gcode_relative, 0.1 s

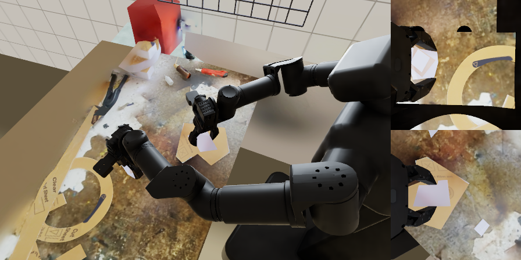R 447 44 9, 5 -3 -100, -47 -88 1, 73. L 599 342 -5, 1 0 -100, 100 2 1, 93. Camera 106 524 942, 36 -44 -82, -78 -63 0

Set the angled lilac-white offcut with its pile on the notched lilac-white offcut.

T1 G91 G1 X0.0 Y0.0 Z0.0 A0.0 B0.0 C0.0 S57.3
T2 G91 G1 X0.6 Y-0.1 Z1.2 A0.0 B0.0 C0.0 S77.4
